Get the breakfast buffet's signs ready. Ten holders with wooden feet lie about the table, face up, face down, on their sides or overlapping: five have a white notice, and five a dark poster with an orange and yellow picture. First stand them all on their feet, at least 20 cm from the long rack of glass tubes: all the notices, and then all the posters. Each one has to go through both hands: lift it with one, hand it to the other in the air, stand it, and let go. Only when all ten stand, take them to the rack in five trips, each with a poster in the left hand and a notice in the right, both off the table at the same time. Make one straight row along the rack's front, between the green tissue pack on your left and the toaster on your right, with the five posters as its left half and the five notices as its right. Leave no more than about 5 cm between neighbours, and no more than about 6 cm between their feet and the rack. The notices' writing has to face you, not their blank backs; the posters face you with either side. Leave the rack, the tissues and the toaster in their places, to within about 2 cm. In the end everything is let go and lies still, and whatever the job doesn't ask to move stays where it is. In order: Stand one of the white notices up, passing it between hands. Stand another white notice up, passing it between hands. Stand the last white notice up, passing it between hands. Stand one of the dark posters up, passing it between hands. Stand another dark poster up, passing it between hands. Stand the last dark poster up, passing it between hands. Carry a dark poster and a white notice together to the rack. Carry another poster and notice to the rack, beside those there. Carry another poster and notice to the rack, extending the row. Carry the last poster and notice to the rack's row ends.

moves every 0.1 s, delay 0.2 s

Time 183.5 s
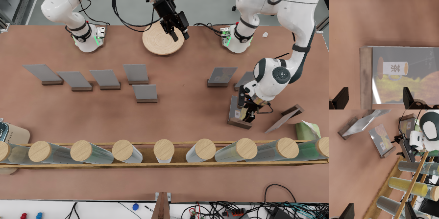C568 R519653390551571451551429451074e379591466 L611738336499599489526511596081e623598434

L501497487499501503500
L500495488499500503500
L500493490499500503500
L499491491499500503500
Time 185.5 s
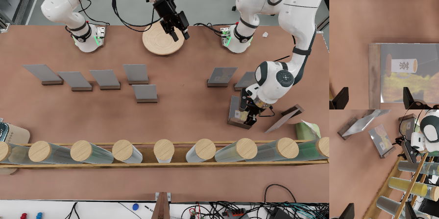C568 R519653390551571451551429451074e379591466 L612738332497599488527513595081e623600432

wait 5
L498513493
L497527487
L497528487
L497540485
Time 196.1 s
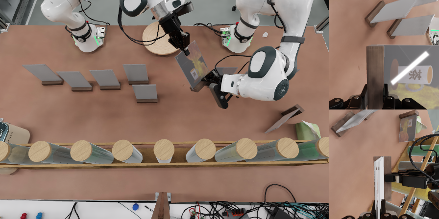C568 R525664381552570451551429452007e388594459 L546690363450571549449430549024e618598435

R497507494504504502493 L515486490500500500516
R496513491506507503493 L528482485499500499508
R496518489508508504493 L540482481497501497500
R498517491508507503493 L541488483497501496500
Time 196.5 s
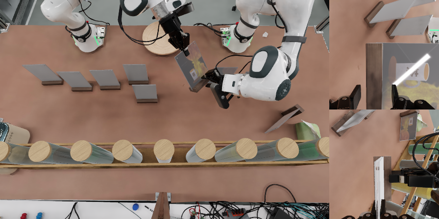C568 R524664380550571451550430449007e388594458 L548687362449571549450429549049e618598435

R499519492509507503493 L547495487495502494500
R500520493509507503493 L550501490494503493500
R499522493510508503493 L554503492493503492500
R500516495508506502493 L542503496495503493500
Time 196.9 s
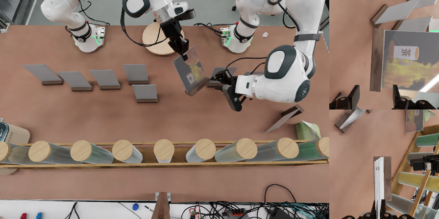C568 R523669378543576452548436441007e390595457 L557683357449572547449431551052e620598435

R500517495508506502493 L544503497494503493500
R500518496508506503493 L547505498494503492500
R499521496509507503493 L553506497493503491500
R500516497508506503493 L544506499494503493500
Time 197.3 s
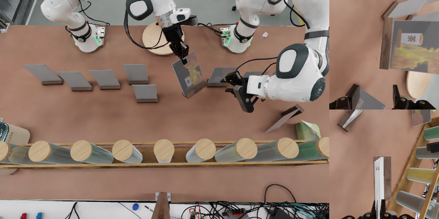C568 R522674377538581455545441433007e393597455 L569683354453576544447435555052e622598436

R500517497508506503493 L546506499494503493500
R500517498509507503493 L549508500494503492500
R500519498510508503493 L554509499493503491500
R500516498508506502493 L544508500494502493500
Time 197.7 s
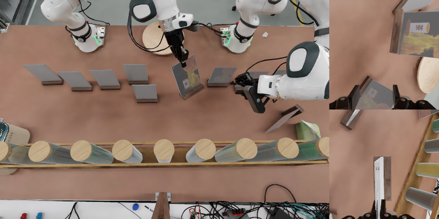C568 R522679376532585458542447426007e396598453 L580684351457581541445441559052e624597437

R501516498508506502493 L546508499493502493500
R500517498509506502493 L548509498493502492500
R499519499510507503493 L553511497492503491500
R500515499508505503493 L544509499493502493500
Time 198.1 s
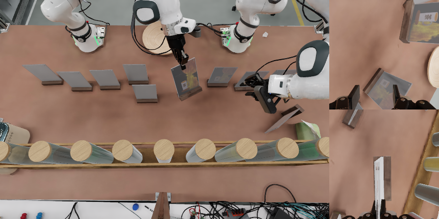C568 R522684375527588462538454420007e399600451 L592685349461584538443446562052e626596438

R501515499508506503493 L545509498493502493500
R501516499509507503493 L547510498493503492500
R500518500510508503493 L553512497492503491500
R501515500509506502493 L543510499493503492500
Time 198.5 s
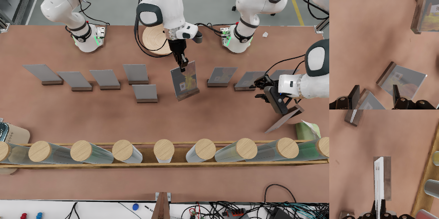C568 R521688375521591466534460415007e402603449 L603686347465587534441452565052e627596439

R501515499509506502493 L544510499493502493500
R501516500509506502493 L547511499493503492500
R500517500510507503493 L553512498492503491500
R500514499509506502493 L543510500494503493500
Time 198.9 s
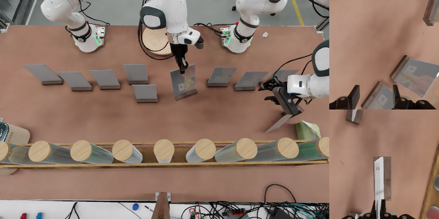C568 R521692375516594471529467410007e405605447 L615689345470591530440458568052e629595440

R501515499509506502493 L544511500494503493500
R501515499510507502493 L546512499494503492500
R500517500511507503493 L551514497493503491500
R501514500509506502493 L542511499494503492500
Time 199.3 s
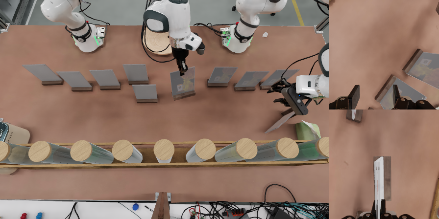C568 R521696375512596476523473406007e408608445 L626691343474593525439464571052e630595441

R501515500509506502493 L543513499494503492500
R501516501510507502493 L544515499493503492500
R500517502511507502493 L549518497493504491500
R501513501510505501493 L540515500494503493500
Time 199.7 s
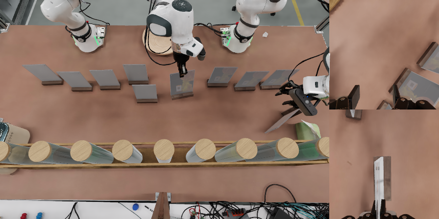C568 R521699375507598481517480403007e412612443 L638694341479596520438471573052e632595441

R502515500509505501493 L541517500495503493500
R502518501510506502493 L543519498494504492500
R501520502510507502493 L548523497494504491500
R502517502509505501493 L539520498495504492500
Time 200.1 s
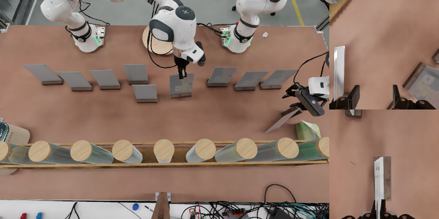C568 R520703375504599487511487401007e414615440 L648698339483597515437478575052e633595441

R502518502508504501493 L538525498495503492500
R501519502508504501493 L538529497495504492500
R501520503508504501493 L540531496495504492500
R501516503507503500493 L534527498496504493500
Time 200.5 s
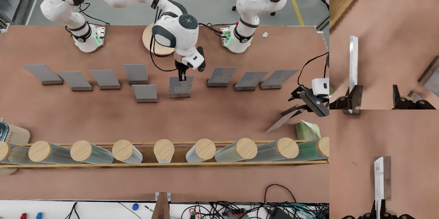C568 R520708375501600492506492400007e417619438 L658704338488599509437485577052e634596440

R501515503506502499493 L530526499497503493500
R500513503506501499493 L526523499497503493500
R500511503505501499493 L523521499497504493500
R501510503505501499493 L520519500497504494500
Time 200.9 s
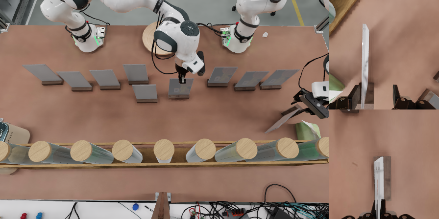C568 R520713375499600495503495400007e419623436 L666711336492600505438491578052e636597438

R501509503505501499493 L518517501498504494500
R501508503505500498493 L517514502498503495500
R501507503505500498493 L516512502498503495500
R501506503504500498493 L515511502498503495500
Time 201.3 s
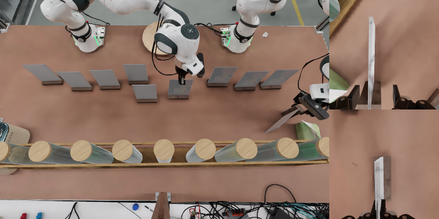C568 R520716375498600496502496400007e419624436 L670716335495600503438495578052e636598436

R501506503504500498493 L515511502498503495500
R501507503504500498493 L514512502499503495500
R501506503504500498493 L513510502499503496500
R501505503504500498493 L511507502500503496500
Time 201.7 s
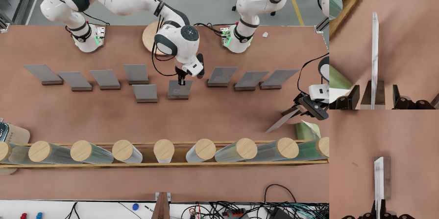C568 R520717375498600497501497400007e420624435 L672718335496600501438497578052e637598436

R502504502504500498493 L510505502500503496500
R502503502504500498493 L509503502500503496500
R502503502504500498493 L508503502500503496500
R501503501503500498493 L508503502500503496500
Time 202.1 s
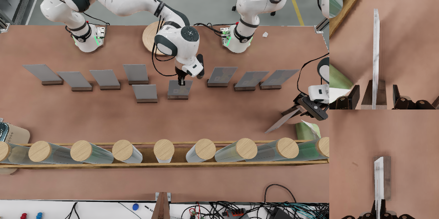C568 R520717375498600498501498400007e420625435 L673719335497600501438498579052e637598435

R500502501 L507503502500502497500
L504503502
L502502502
hold
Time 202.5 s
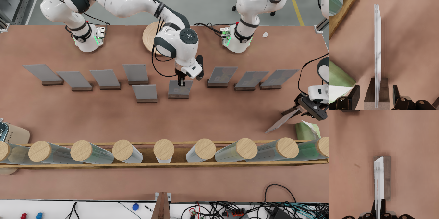C568 R520718375499600500499500400007e420625434 L675720335500600501440499580052e637598435

hold
hold
hold
hold
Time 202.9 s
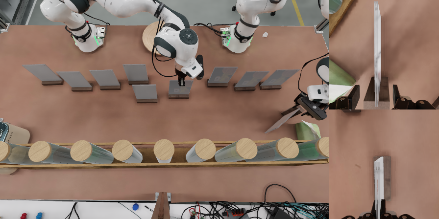C568 R521718376500600501501501400007e420625434 L675720336500600501440500580052e637598435

hold
hold
R499500500500500501529 L501514499
R499500500500500501529 L502529499499500500500
R499500500500500501529 L502529499
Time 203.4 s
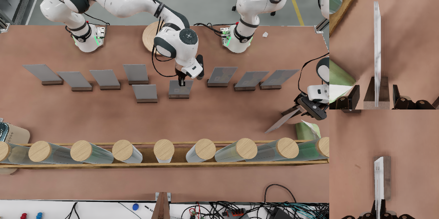C568 R521718375500600501501501400007e420625434 L675721336500600501440500580052e637599435

R499500500500500501517 L501538499
L500541499
R499485500 L499531498
R499470500 L498520497
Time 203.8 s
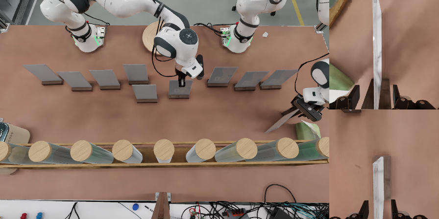C568 R521718375500600501501501400036e420625434 L676729336502600500440501580052e638600432

R498457501 L496509497
R497460502 L495501496499500503500
R496472503 L495498496499500503460
R496486504 L495498496499499503460
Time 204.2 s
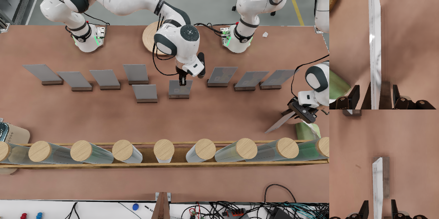C568 R522711375500600500501500400036e419624435 L677735336503600501441501581052e638603428

R496497504 L495498496499499503460
R496501504 L496499497499499503466
R496501504 L498499498500500502480
R496501504 L499500500500500501491
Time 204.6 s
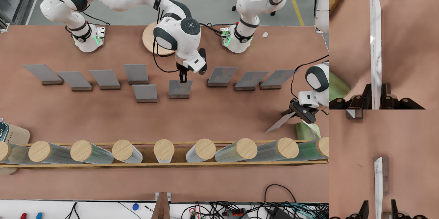C568 R522706375501600500501500400036e419623435 L676735336501600500441501580015e638603428

R497500503 L499500500501500500493
R498500502 L499500500501500500493
L499500500501500500493
hold
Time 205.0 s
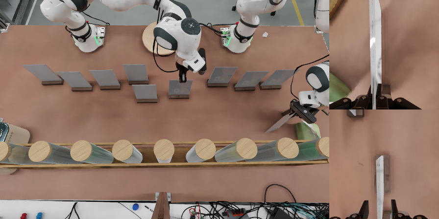C568 R521706375499600500501500400036e419623435 L676735335500600500441500580007e639603428

hold
hold
hold
R500493500499503497520 L499485500500501501493
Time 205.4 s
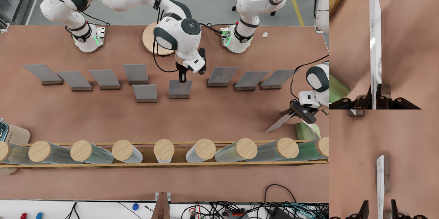C568 R521706375499600501501501400036e419623435 L676735336500600500441500580007e639603428

R500487500498505494520 L497470500500502501493
R500486499497506494520 L496468501
R497484499496508493520 L490458503499505503493
R496484500496510492514 L485454507499508504493
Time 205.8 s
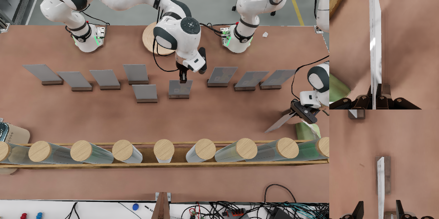C568 R522705376501600500501500400053e418622436 L675733335499600501441499581007e638602429

R495486500496510492513 L483455508499509505493
R494487500497510492505 L478454509499510506493
R493487500497510493505 L475454510499511507493
R494486500497510493500 L472455511500512508493
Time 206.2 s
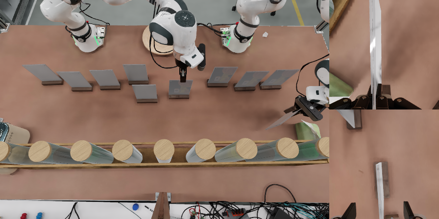C568 R522700375508600497495498400070e414617438 L672721335496600502447496585007e637599434

R495490500497508494500 L480466509499508506493
R495489500497508494500 L478468509499508506493
R496488499497509493500 L476469510499509506493
R496486499497510492500 L470466511500511508493
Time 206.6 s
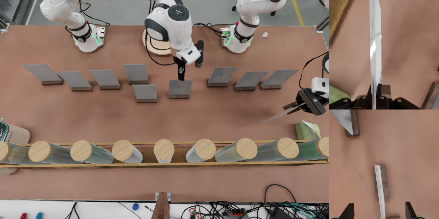C568 R522696376513599495489496401075e411612440 L664710337489599503457493590007e636596440

R495489499497508494500 L477472509499509506493
R494488500497508494500 L475471509499509506493
R495487500497509493500 L472472510499509506493
R496485499497510492500 L465470512500511507493
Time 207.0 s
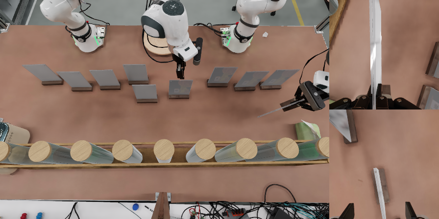C568 R522693376518598492483495402075e408609442 L656702339482598505466489594007e635594444

R496488499497508494500 L473476509499508505493
R495487500497508494500 L471476509499509505493
R496485500497508493500 L468476510499509506493
R496483500497509492500 L462475512500511507493
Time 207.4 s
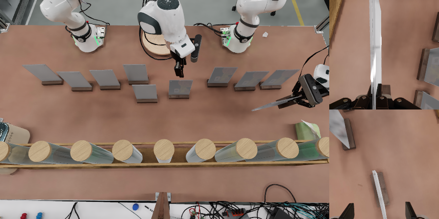C568 R522689376523597488477494403075e405606444 L648695341477597507477487596007e634593447

R496487501497508494500 L470480510499508505493
R495485501497508494500 L469480510499508505493
R496484502497508493500 L466480511499509506493
R497482501496509492500 L460479512500511507493
